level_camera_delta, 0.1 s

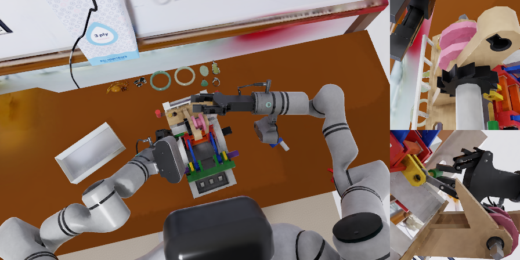R 7 694 248, -100 -9 -3, 9 -72 -69, 52. L -59 819 192, 34 76 56, 29 49 -83, 11. Camera 975, 0 97 25, 100 0 0

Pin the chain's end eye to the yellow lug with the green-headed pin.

R500500500500500500499 L503500499500501499489
